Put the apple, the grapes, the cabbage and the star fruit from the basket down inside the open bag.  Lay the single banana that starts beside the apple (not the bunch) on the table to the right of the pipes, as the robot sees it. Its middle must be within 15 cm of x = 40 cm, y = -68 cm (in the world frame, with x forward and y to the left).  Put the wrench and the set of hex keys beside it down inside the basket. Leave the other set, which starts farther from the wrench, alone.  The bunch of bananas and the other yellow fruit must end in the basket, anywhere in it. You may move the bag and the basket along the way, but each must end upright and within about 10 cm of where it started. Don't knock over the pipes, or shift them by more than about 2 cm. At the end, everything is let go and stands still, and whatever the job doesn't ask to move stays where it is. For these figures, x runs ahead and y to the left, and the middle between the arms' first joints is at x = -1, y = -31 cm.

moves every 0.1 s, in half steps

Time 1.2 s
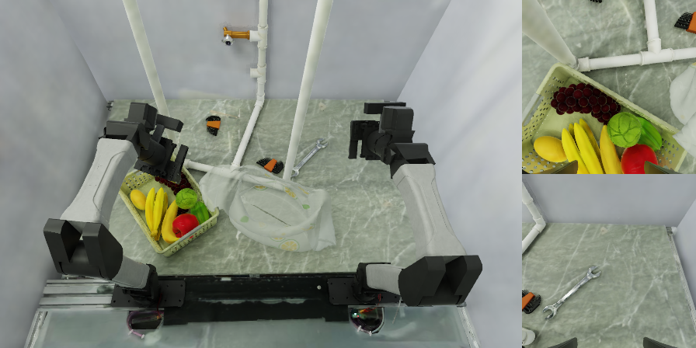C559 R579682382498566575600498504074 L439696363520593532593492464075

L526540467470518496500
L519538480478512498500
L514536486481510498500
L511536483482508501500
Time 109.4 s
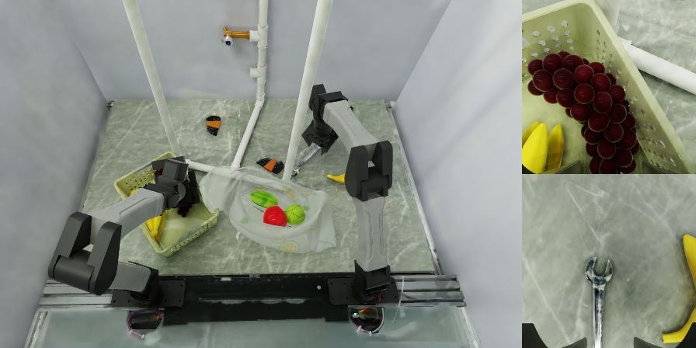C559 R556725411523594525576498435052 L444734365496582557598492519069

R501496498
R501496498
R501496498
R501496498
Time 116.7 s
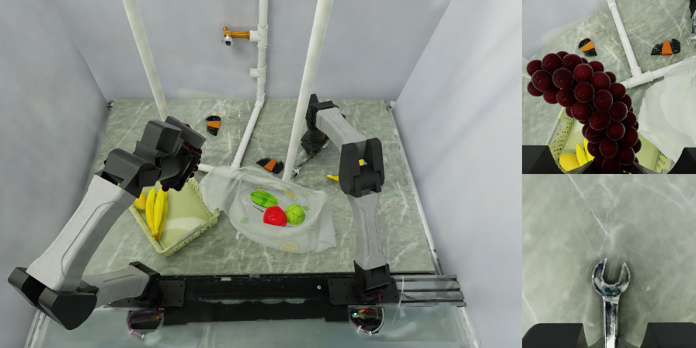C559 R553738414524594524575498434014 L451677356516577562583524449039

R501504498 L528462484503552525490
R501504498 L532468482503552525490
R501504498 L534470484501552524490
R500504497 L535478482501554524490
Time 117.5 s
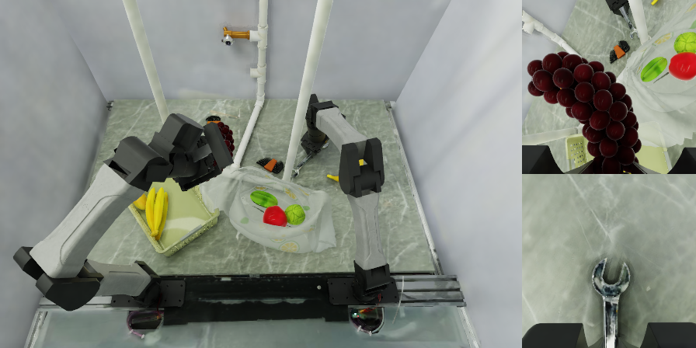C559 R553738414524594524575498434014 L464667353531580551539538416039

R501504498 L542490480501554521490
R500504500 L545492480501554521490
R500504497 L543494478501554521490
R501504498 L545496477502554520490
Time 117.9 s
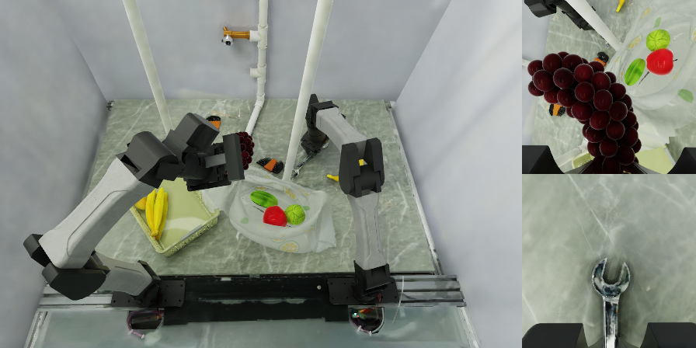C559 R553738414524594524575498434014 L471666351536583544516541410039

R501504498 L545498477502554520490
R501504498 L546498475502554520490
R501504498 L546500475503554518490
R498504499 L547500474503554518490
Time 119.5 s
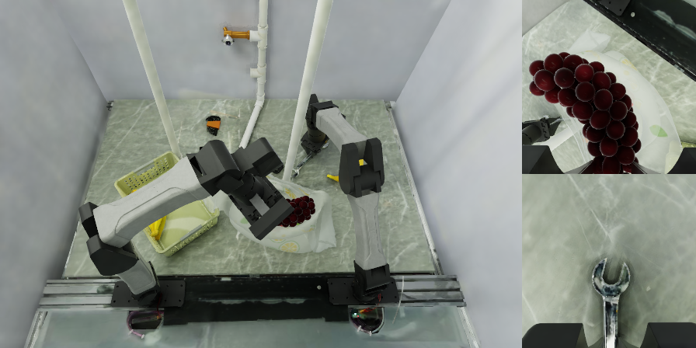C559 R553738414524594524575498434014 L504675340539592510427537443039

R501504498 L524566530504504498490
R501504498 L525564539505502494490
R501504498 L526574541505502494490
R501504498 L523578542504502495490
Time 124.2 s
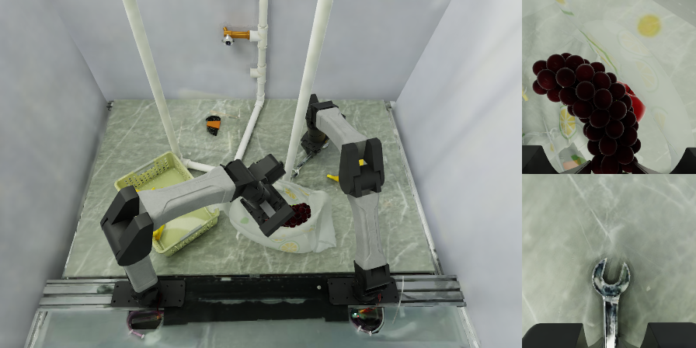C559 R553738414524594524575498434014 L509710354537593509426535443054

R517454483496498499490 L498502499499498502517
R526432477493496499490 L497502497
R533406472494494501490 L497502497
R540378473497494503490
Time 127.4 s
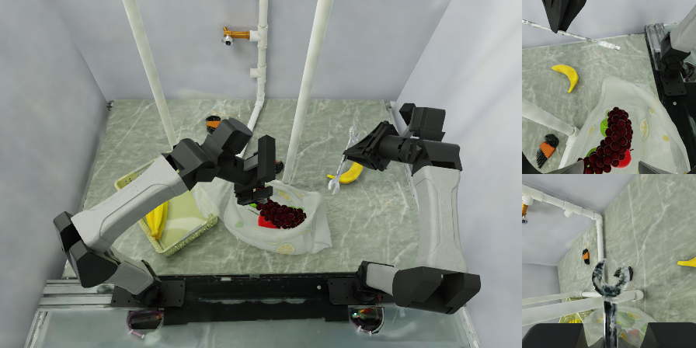C559 R560667366451560563564574479014 L508673344576564508502510401061

R457422445540480530490 L509450495464472455500
R456424446540482530490 L509448495464474455500
R455426448540484530490 L509448495463476454500
R453428449540486530490 L508446493463480454500
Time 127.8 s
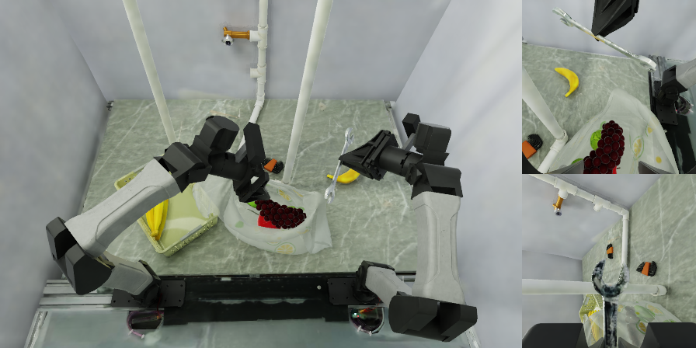C559 R555663360442547566556582491014 L509672345584554509515492401061

R451428453540486530490 L505444494463480454500
R448426456540486530490 L502442491463484454500
R444428457540486530490 L499440489461486456500
R440430459540488530490 L494438488460488454500
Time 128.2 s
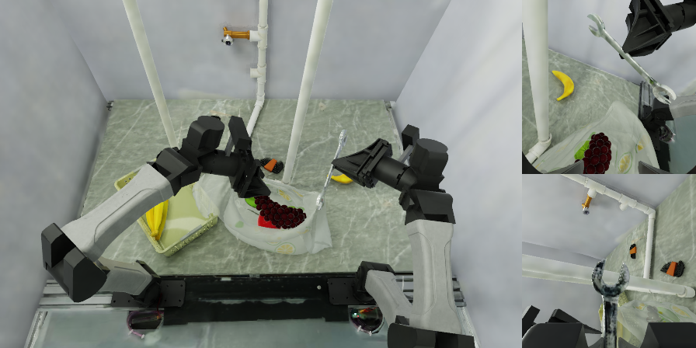C559 R548659354434528570543590505014 L508671346592538509523465409061

R439432461541488528490 L493438487460490454500
R441434468543492527490 L487438481460494454500
R445434476543496527490 L482436481460496457500
R445436482541498528490 L476436478460500457500
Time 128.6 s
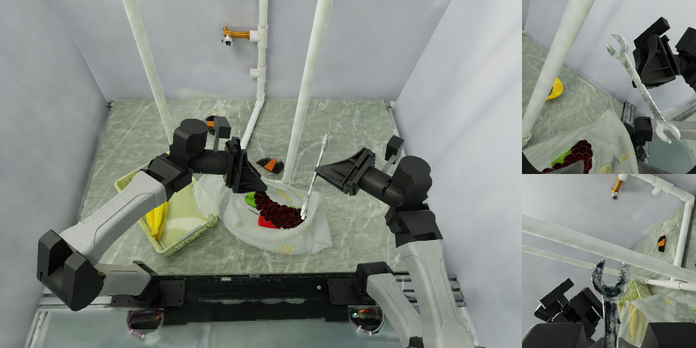C559 R536657348425512565532593520014 L506669346597523509521442421061

R444434483542498531490 L472436475460502457500
R443436487540496530490 L464438468459506459500
R444434490539496531490 L458438463460508460500
R447434496539496531490 L447442457461510463500
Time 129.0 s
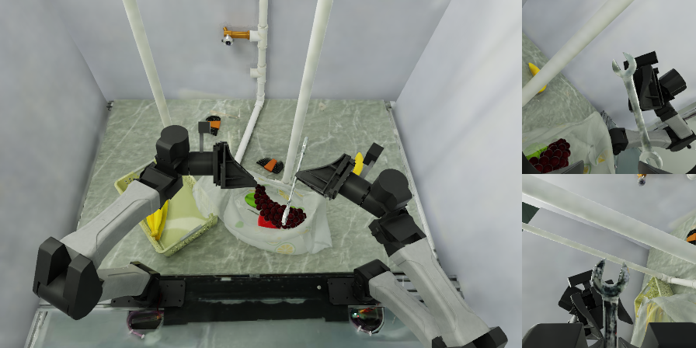C559 R524657345420497560521592532014 L500667345599508507511422438061

R446436500536498532490 L441446452461512466500
R448442510532498531490 L441458452466510472500
R450444511530498530490 L444468457474510479500
R459448513525500526490 L459472464483508486500
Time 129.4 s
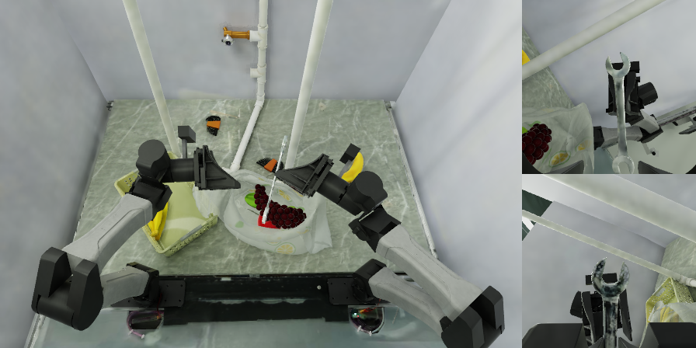C559 R512660347417489555513592538014 L491666341600497506500410456061

R470446509522500523490 L474474471492506491500
R478446505519500521490 L486474476498504493500
R485452503517500517490 L488480480
R491454498516500515490 L490484484
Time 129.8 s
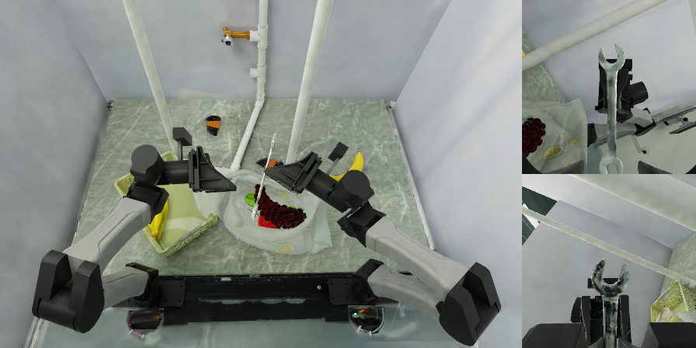C559 R507660350417485554510591540014 L489665340600495505497409459061

R495458496513498513490 L493484487
R497462497511498512490 L494484488
R494466498510498510490 L494484488
R493468497508498509490 L494484488
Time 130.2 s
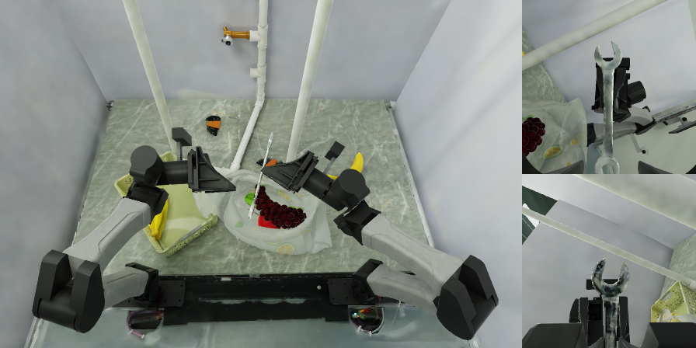C559 R505661351417485554510591540014 L489665340600494505497409459061

R494468495508498509490 L496484489
R495464496510498510490 L496484489
R499460494510500510490 L496484489
R502458494511500512490 L496484489
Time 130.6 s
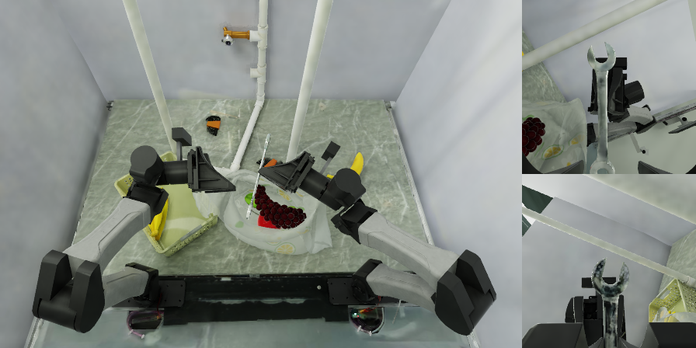C559 R504663351416487553510591539014 L489665339600494505497409459061

R503454493511500512490 L496484489
R503454493511500512490 L496486489
R505456494510500510490 L498492493
R505456494510500510490 L498496499
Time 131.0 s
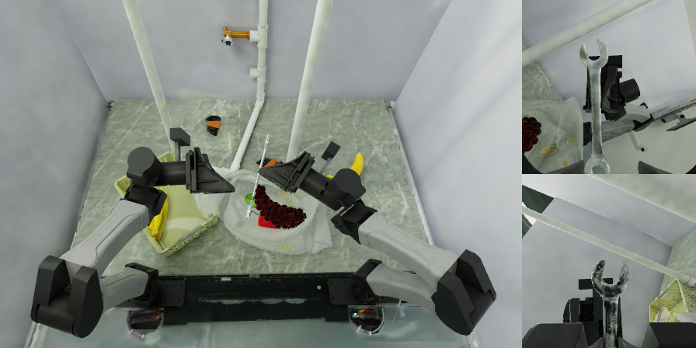C559 R504663351416486553510591540014 L489663338600494504496410458061

R503456493510500510490
R503456493510500510490
R505456494510500510490
R505456494510500510490
R505456494510500510490
R505456494510500510490
R505458494510500510490
R505458494510500510490
R505460494510500510490
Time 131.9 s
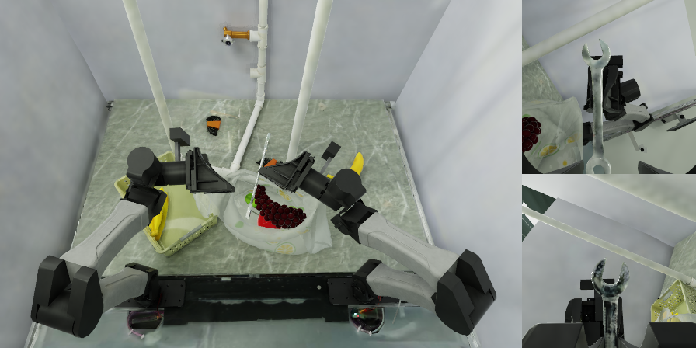C559 R504662351417485553509591540014 L488663338600494504496409458061

R505462494508500509490
R505464494508500509490
R504468495508500506490
R504468495508500506490
R504468495508500506490
R504468495508500506490
R504468495508500506490
R504468495508500506490
R504468495508500506490
R504468495508500506490
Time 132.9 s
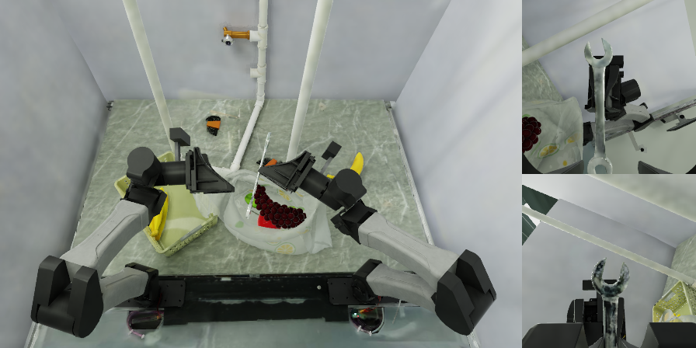C559 R504661351417484553508591541014 L488663338600494504496409458061

R504470495506500505490
R504472495506500505490
R503478497505500504490
R501486498
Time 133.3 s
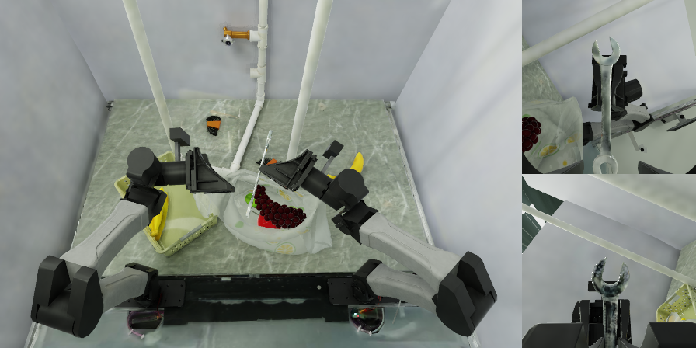C559 R504659351417481552507590543014 L488663338600494504496409458061

R501490498
R501490498
R501490498 L519506502498498499481
R501490498 L536512503498496499481
R501490498 L551512508498494499494
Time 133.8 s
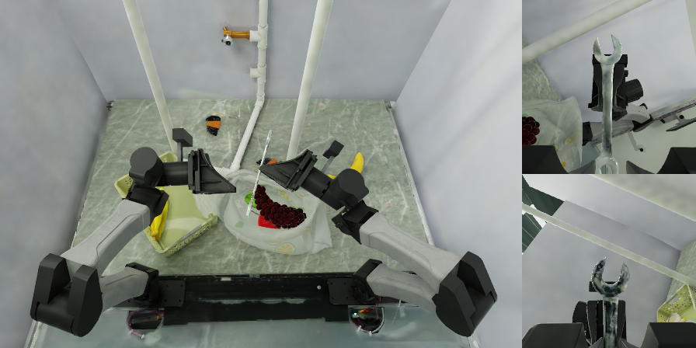C559 R504658350417481552506590543014 L491664337600493503495409459040

R500492500 L555510508498492499507
L543506514500490500500
L536502519503488500500
R500506500 L532498521502490501500
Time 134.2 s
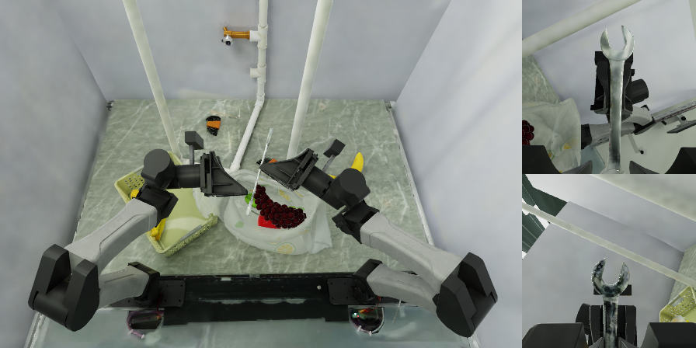C559 R504657350417480552506590544014 L497665337600493503495409459042

R500506500 L532498518502490501500
R500506500 L527498517500492500500
R500506500 L525500510
R500506500 L525500507499498502500
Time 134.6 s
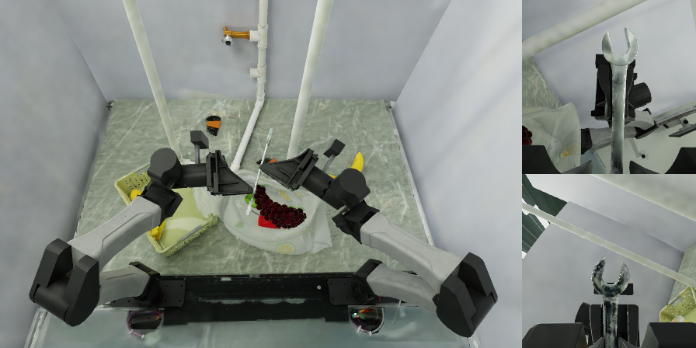C559 R505657350417479552506590544014 L500665338600493504495409459042

R499506502 L523496503
R499506502 L520496504
R499506502 L516500505
R499506502 L512502507
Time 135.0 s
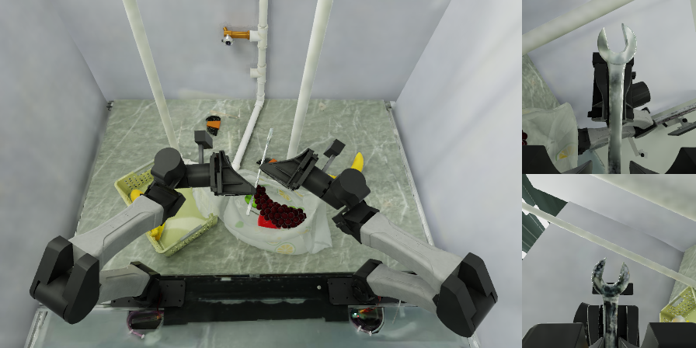C559 R505657350417479552506590544014 L502664337600493503494409459042

R497506500 L509502508
R499506502 L509502508
R499506502 L509502508
R499506502 L509502508
R499506502 L508502506
R499506502 L508502506
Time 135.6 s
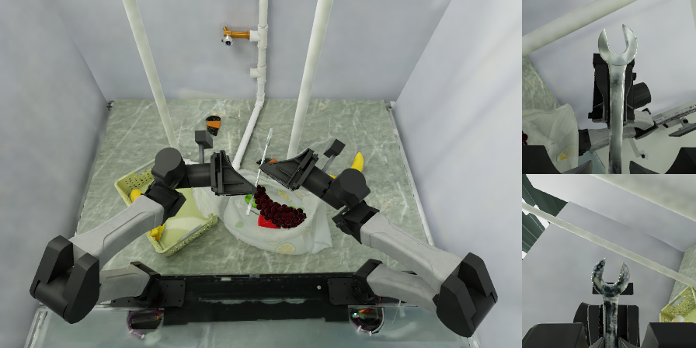C559 R505657350417479552506590544014 L503664337600493504495409459042

R499506502 L508502506
R499506502 L506502505
R499506502 L506502505
R499506502 L506502505
R499506502 L505502504
R499506502 L505502504
R499506502 L505502504
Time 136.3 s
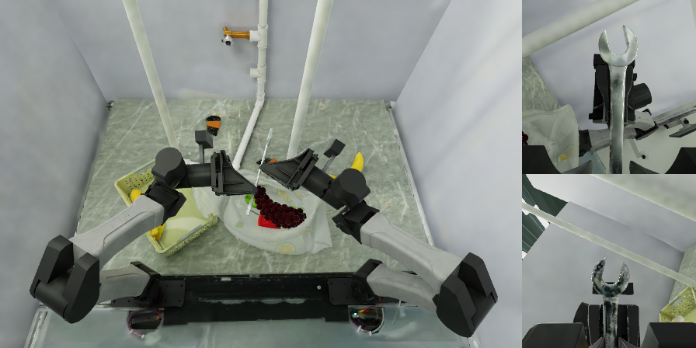C559 R505657350417479552506590544014 L503664337600493504495409459042

R499506502 L505500504
R500506500 L505502504
R500506500 L505502504
R499506502 L503502503
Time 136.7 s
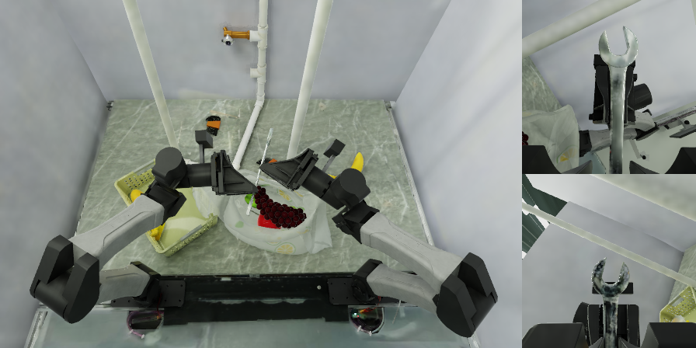C559 R505657350417480552506590544014 L503664338600493504495409459042

R499506502 L503502503
R500504500 L503502503
R500504500 L503502503
R500506500 L503500503
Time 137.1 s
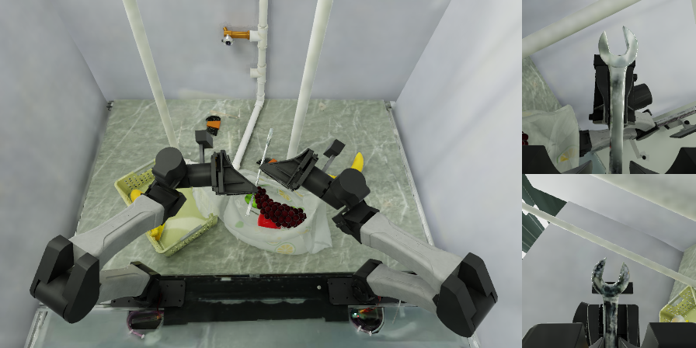C559 R504657350417480552506590544014 L503664338600493504495409459042

R500504500 L503502503
L503500503
L503500503
L503500503
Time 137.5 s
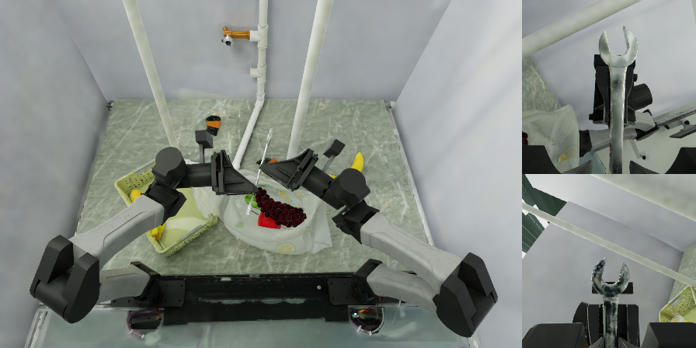C559 R504657350417480552506590544014 L503664338600493504495409459042

R500504500 L503500503
L503500503
L504502501
hold
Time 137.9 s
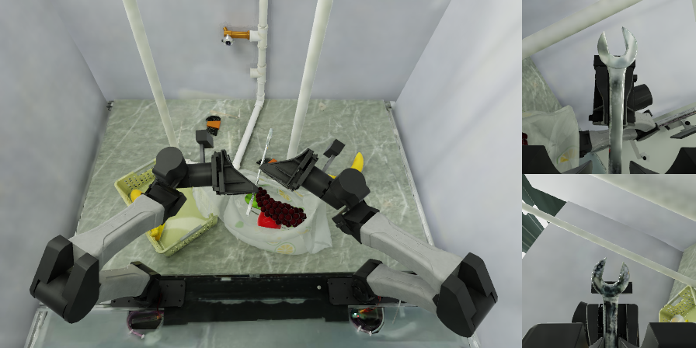C559 R504657350417480552506590544014 L503664338600493505496409459042

hold
hold
hold
L500496500500502500460
